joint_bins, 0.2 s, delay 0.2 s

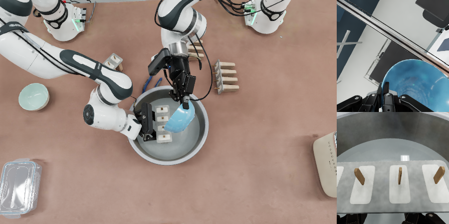R joints -4 60 44 -99 9 161 -83, 557 -27 33, -4 66 -75, 100 6 0, 61. L joints -19 31 -43 -117 127 89 -79, 569 69 334, 99 9 9, 13 -54 -83, 7. Camera 830 29 1042, -32 -2 -95, 2 100 -3

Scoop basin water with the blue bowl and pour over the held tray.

130 106 128 121 131 114 147 60 144 127 129 128 117 142 116 1
